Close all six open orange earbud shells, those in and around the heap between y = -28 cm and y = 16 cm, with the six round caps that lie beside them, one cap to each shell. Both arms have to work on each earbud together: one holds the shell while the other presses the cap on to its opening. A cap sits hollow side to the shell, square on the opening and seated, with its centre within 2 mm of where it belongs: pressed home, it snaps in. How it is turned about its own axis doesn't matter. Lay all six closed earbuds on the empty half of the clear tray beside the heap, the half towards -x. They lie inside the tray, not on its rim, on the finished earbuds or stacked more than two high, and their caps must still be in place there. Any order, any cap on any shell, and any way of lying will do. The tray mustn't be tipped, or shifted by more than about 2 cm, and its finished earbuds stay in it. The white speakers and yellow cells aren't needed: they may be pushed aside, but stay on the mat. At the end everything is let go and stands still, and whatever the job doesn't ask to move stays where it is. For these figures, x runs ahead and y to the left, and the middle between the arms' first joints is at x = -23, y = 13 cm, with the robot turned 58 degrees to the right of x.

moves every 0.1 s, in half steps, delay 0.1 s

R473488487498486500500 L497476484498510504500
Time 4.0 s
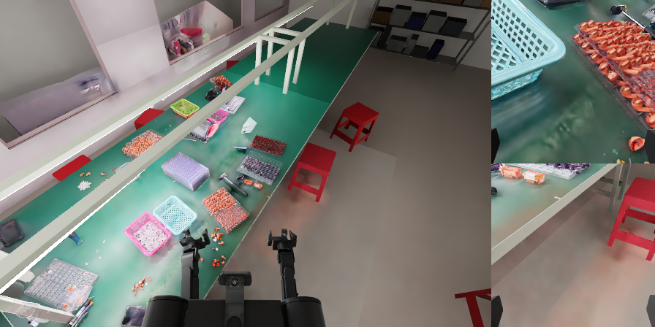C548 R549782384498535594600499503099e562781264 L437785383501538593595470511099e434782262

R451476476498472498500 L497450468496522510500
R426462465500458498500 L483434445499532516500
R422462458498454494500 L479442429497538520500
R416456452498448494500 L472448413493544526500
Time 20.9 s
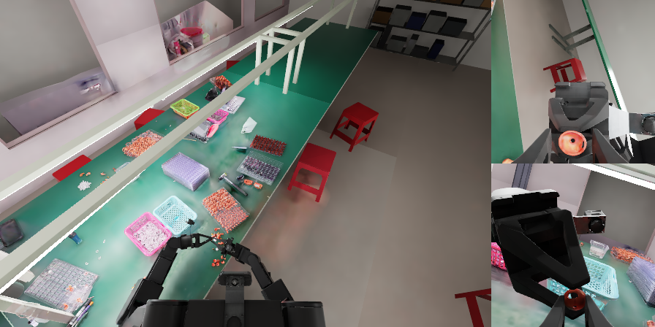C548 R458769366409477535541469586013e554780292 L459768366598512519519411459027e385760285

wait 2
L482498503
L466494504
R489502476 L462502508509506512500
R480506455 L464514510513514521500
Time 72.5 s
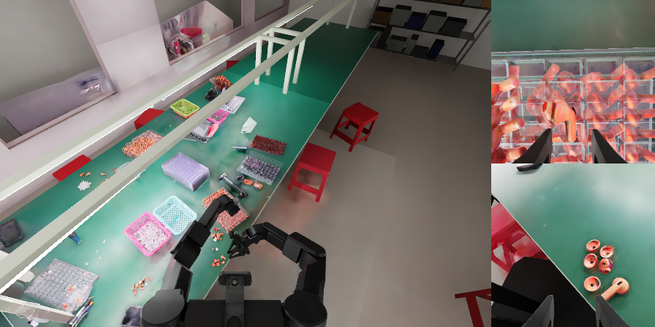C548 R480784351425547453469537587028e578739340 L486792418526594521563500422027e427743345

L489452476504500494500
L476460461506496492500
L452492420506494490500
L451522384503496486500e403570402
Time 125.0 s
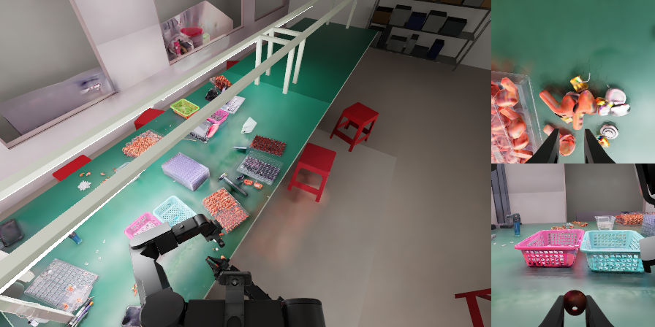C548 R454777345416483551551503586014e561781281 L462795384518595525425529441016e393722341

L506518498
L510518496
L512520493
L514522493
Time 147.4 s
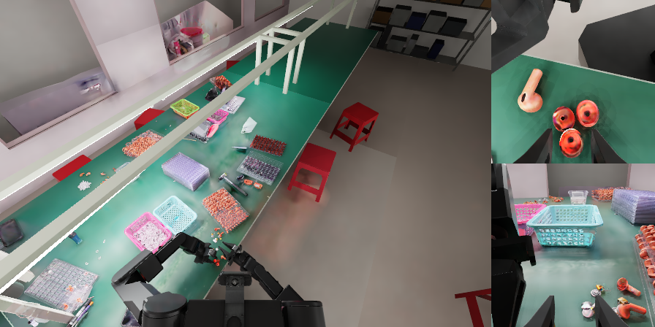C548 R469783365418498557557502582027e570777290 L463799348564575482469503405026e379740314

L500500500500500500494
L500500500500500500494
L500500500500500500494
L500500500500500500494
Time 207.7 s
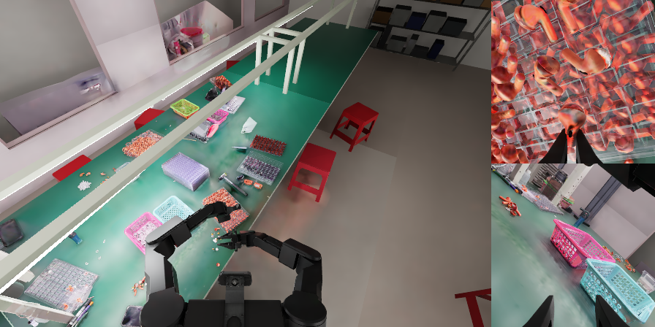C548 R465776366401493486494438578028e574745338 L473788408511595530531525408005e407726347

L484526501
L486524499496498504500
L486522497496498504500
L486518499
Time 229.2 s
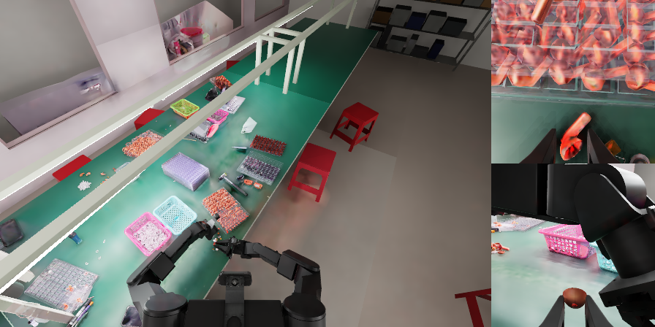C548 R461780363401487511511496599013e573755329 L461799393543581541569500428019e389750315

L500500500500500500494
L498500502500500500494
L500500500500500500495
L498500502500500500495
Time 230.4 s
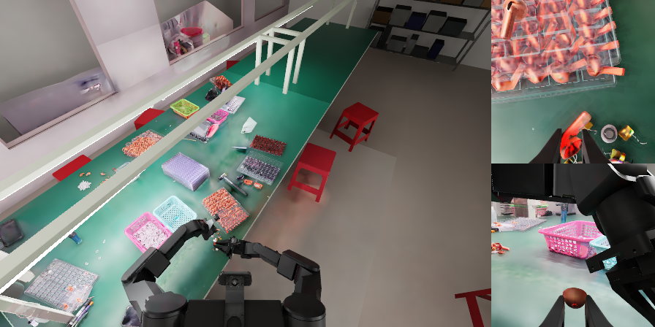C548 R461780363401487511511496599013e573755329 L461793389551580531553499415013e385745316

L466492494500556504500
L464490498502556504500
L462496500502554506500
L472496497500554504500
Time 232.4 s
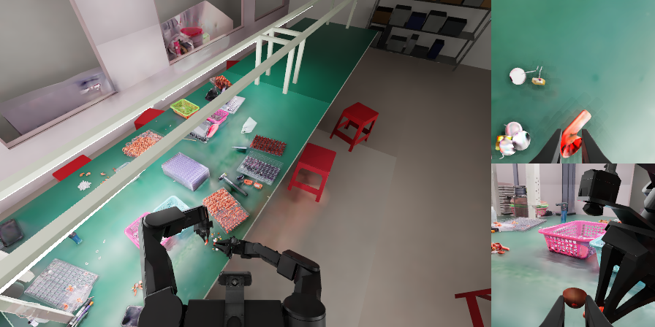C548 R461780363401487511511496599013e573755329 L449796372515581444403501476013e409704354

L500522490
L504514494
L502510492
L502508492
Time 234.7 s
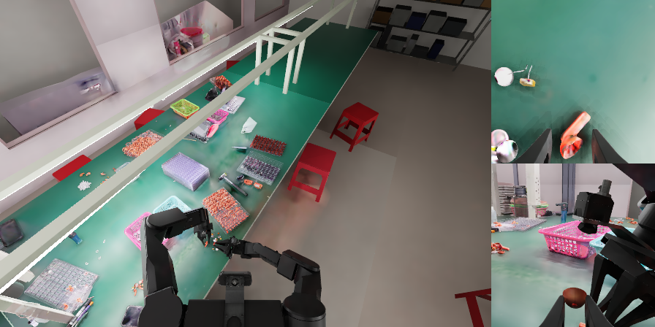C548 R461780363401487511511496599013e573755329 L448799371514581443403500476027e410706355

R512500491 L495448518506476504500
R518500489 L489464515506462504500
R519502487 L494474508506452502500
R512500491 L498482502506444502500
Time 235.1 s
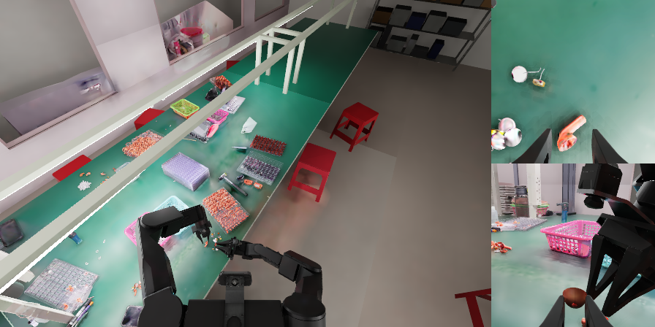C548 R463780362401487511511497599013e575755328 L448793371522582447410496456027e405703352

R504498494 L500490492502438502500
L497496488500438502500
L498490494502436502500
L498486498504434502500e430576417
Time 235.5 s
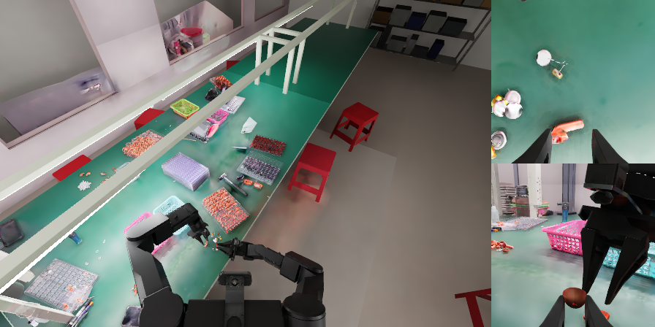C548 R464780361401487511511497599013e576755327 L448792370538584462438492422027e392712343

L494490502506432502500e433524431
L464500510505430514500
L456500494501434514500
L477506473499442512500
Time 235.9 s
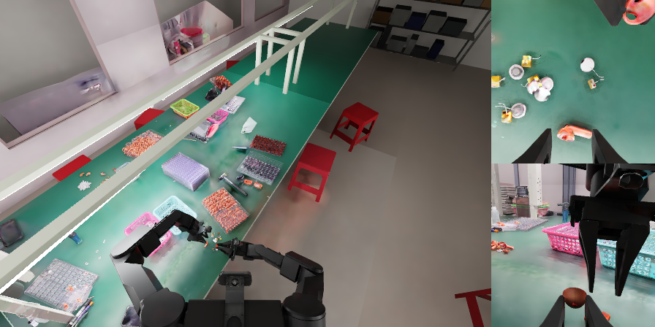C548 R464780361401487511511497599013e576755327 L448789372550586487486494401027e379719330

L497500468500446508500
L503492470502446506500
L499490472502444506500
L503482478504442504500
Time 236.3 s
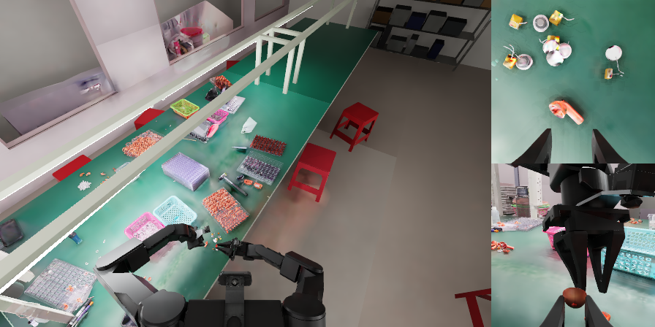C548 R464780361401487511511497599013e576755327 L445792369543590509533494406027e371719319

L505480480504442504500
L507482478502448502500e492534462
L507482480502450502500e501540468
L509484488504454502500
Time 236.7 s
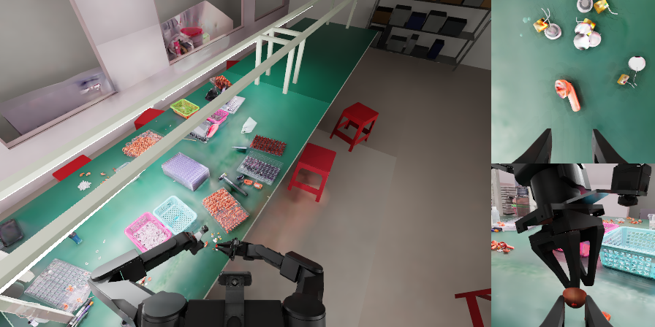C548 R464780361401487511511497599013e576755327 L443791366529592526572497430027e368724311

L518482493508464500500
L524492501506480498500
L518506505504492498500
L509512516504496500500
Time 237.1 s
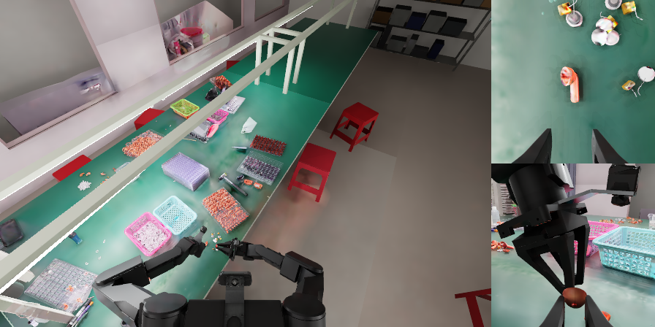C548 R464780361401487511511497599013e576755327 L444791364521592532586499448027e370730309

L505516514
L499516516
L499512514
L498508510
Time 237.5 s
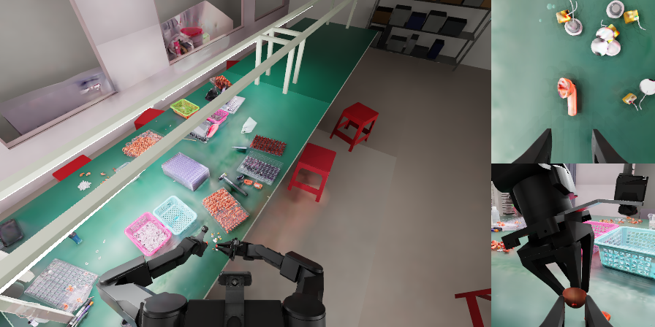C548 R464780361401487511511497599013e576755327 L445794366521592533587498450027e372732310

L498504508
L498502506
L498500506
L498500506
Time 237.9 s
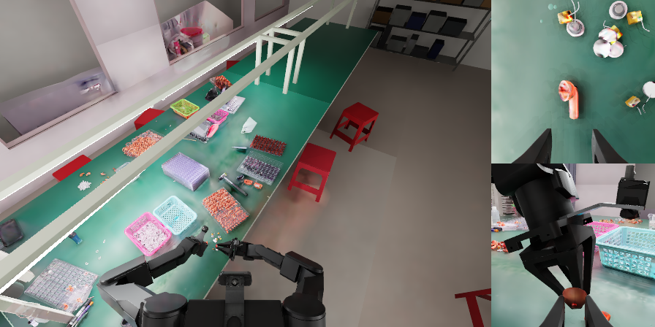C548 R464780361401487511511497599013e576755327 L445794366521592534587498450027e372733310

L500500504
hold
hold
hold
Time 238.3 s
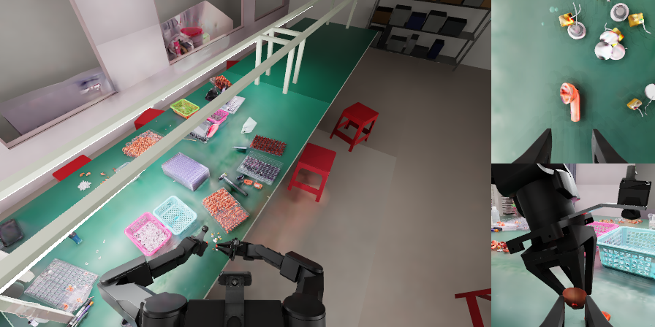C548 R464780361401487511511497599013e576755327 L445794366520592534587499450027e372733310

hold
L502502506502500500495
L506504510502500500495
L508508508500500500491
L508510506500502500494
L504514506
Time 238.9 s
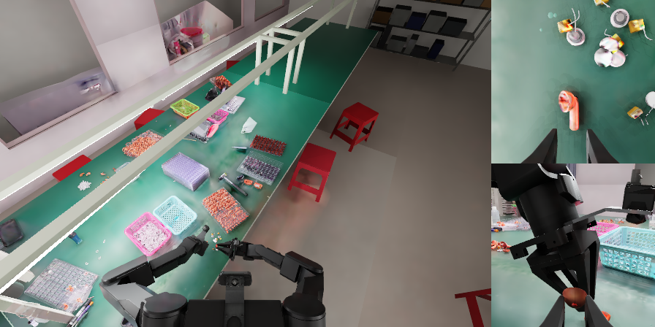C548 R464780361401487511511497599013e576755327 L447795368521591535587500450018e373734311

L502514506
L502516504
L502516502
L500516498
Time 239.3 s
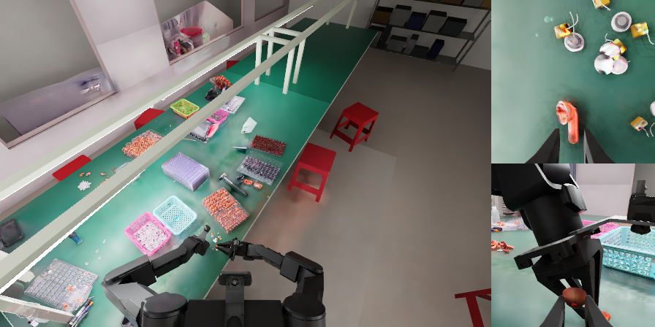C548 R464780361401487511511497599013e576755327 L447798369521591535586500450016e374735312

L500514496
L502512496
L502508498
L500504498
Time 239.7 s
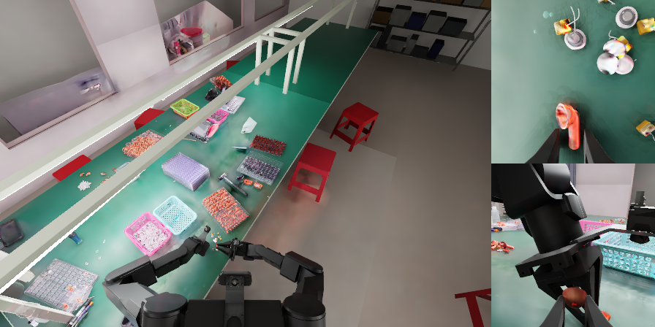C548 R464780361401487511511497599013e576755327 L447800369520591535586500450016e375736312

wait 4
L500504498
L500504498
hold
L500504498
hold
L500504498
L500504498
L500502498500500500495
L500502498500500500495
L500504498500500502493
L500502498500500502495
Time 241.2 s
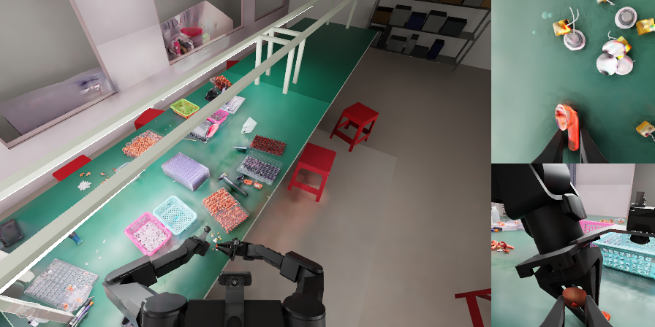C548 R464780361401487511511497599013e576755327 L447800369521591536586500449010e375736312

L500502498498500500495
L498502498498498500495
L498502498500498500495
L498502498500500500495
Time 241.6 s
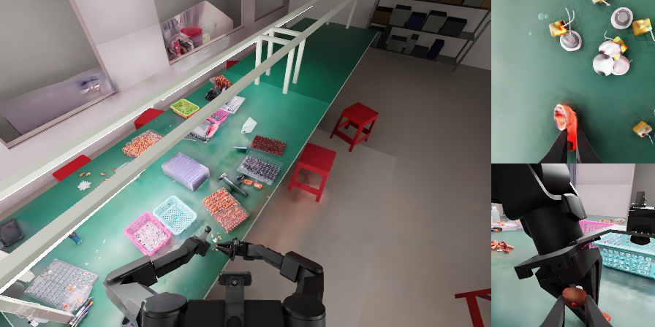C548 R464780361401487511511497599013e576755327 L448800369521591536586500449006e375736312

L496486494498500500505
L494468492
R498494500516492501500 L498458492504510498500
R498490500530486501500 L500452498508520492500
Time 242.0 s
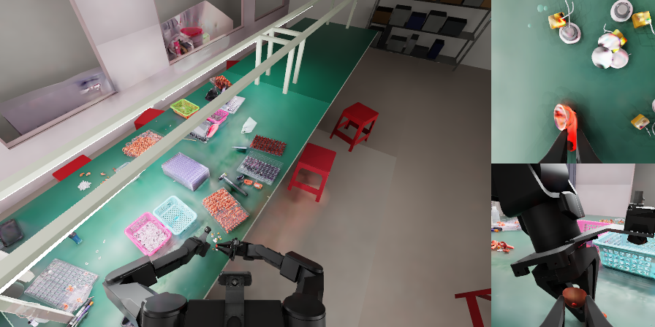C548 R464779360401486509510494599013e576754328 L448799367520592534586500448006e374736311

R494486508540482500500 L498458496508528490500
R493476518548480500500 L496458504512532489500
R491476520552478500500 L494458508514534489500
R484474511556474501500 L492464508514536489500
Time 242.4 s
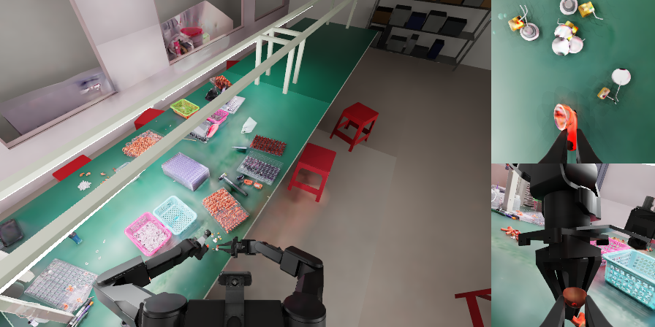C548 R466778360401486491497465594013e575750333 L450795363535589530571496430006e370730309

R478476507558472501500 L488472509511538487500
R478478509558472501500 L484478507511540487500
R480486511556474501500 L482482507512540489500
R482490509558474501500 L484484509514542489500
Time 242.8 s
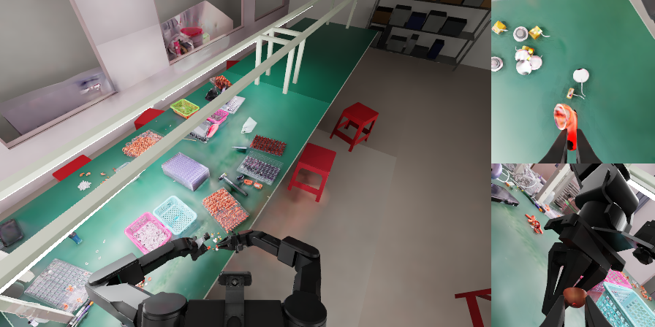C548 R465775359406493468482429568013e571743341 L452791360554581521545493411006e367724308

R482496507558472501500 L486486511516542489500e500488508
R482498509556472501500 L484490511514540491500e505494512
R480502511556474499500 L493490512513540487500
R482508511558474499500 L501488516513542485500
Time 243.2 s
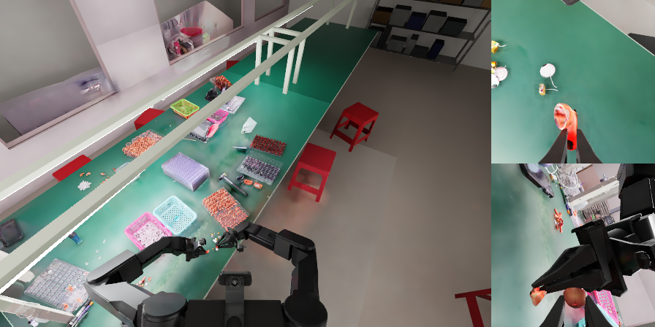C548 R464776359414509450473408529013e566737346 L450792356566575505511497401006e367722310

R484510511558472501500e463478522 L505488518513542485500
R482512511556474501500e463482518 L503492518515542487500
R480512511552476504500 L507492514513542485500
R483510513552476502500 L511488514513542483500
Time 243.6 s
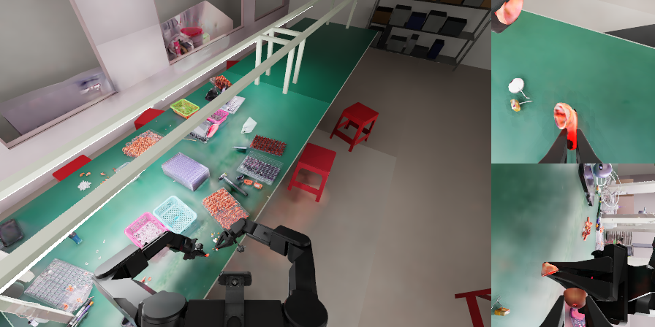C548 R464781359424531442474405483013e561734350 L450794353572568486477504403006e370724315

R485510515546480500500 L511490514513540485500
R484508511538482500500 L508492510511536487500
R478508503524490499500 L508496504510532490500
R470508495512494499500 L508496506510528492500
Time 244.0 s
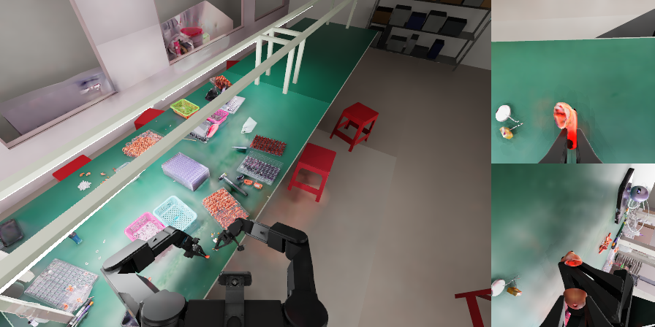C548 R463785360431547445479414453013e558731352 L451795352573561469452514413006e375725321

R469504489506496500500 L508492510508522494500
R470504491 L509490514508516496500
R478504491 L509486518506510498500
R480502491 L509484520
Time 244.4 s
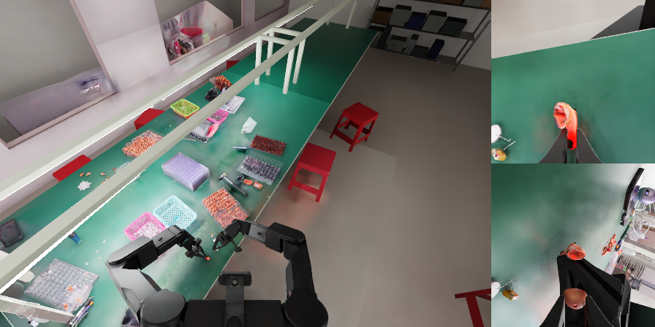C548 R460787359432549446479416450013e556731352 L452796351571558461442519421006e377724325

R482502493 L507484522506502502500
R484500493 L505486518506500502500
R486500493 L503484516
R486500495 L505482514
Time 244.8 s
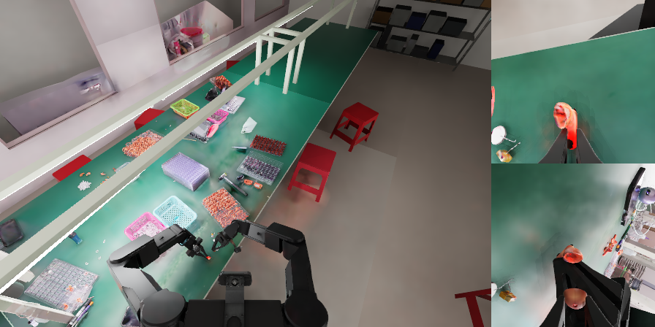C548 R459787359432550446479416450013e555731352 L452796352570559461441519422006e378723327

R486500495 L505482514
R486500495 L503484514
R490500496 L503486512
L502490506
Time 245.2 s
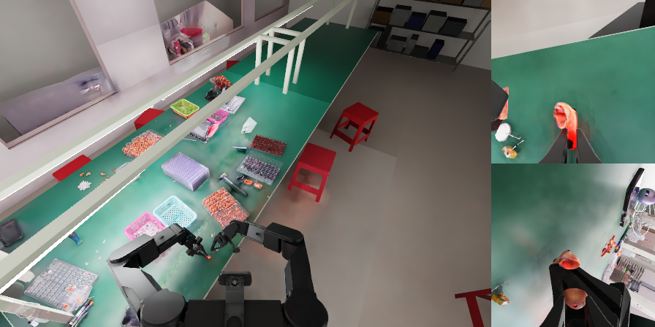C548 R458787358432550446479416449013e554731352 L452796353570560461441519422006e378723327

L502494502
L502496502
L500496502
hold
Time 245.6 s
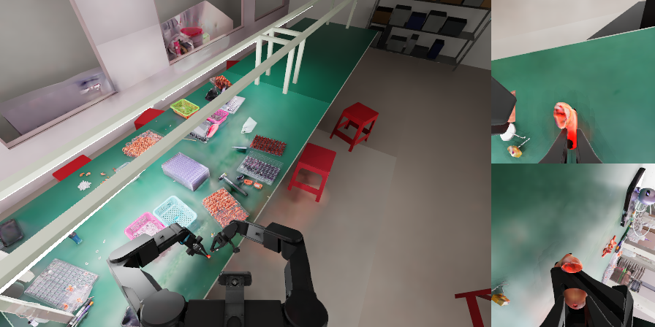C548 R458787358432550446479416449013e553731352 L453795353570560461440520422006e378722327

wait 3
R494500498
R490502498
R484504497
R484506497
